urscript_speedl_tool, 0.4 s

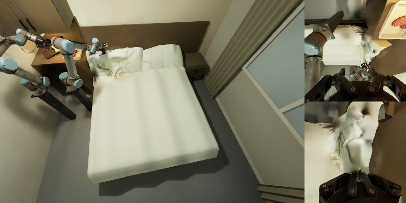R -662 1215 1566, 8 90 42, -13 -41 90, 10. L -1138 963 1313, 77 62 13, -17 1 99, 88. Camera 1695, 4 86 51, 100 -4 0

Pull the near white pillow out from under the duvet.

speedl(in_tool([-0.027, -0.167, -0.140, 0.02, -0.01, -0.01]), a=5) # right
rq_move(255) # right
speedl(in_tool([0.003, -0.002, -0.002, 0.00, 0.00, -0.01]), a=5) # left
rq_move(0) # left
